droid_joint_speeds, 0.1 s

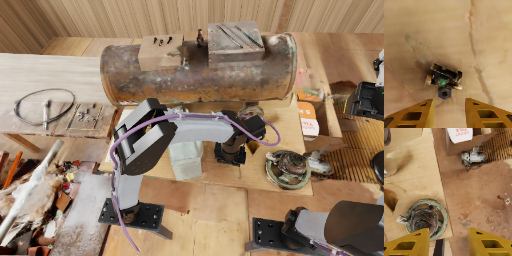R joints -24 77 96 -84 -5 -12, 254 -350 297, 43 -10 -90, -20 -98 1, 29. L joints -56 115 79 -50 -2 -50, 214 -61 24, 6 -4 -100, -10 -99 3, 23. Camera -90 -20 694, 54 14 -83, 14 -99 -7

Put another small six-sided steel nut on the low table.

[0.00, 0.00, 0.00, 0.00, 0.00, 0.00, 0.69, 0.02, 0.04, 0.03, -0.01, 0.01, 0.02, 0.76]
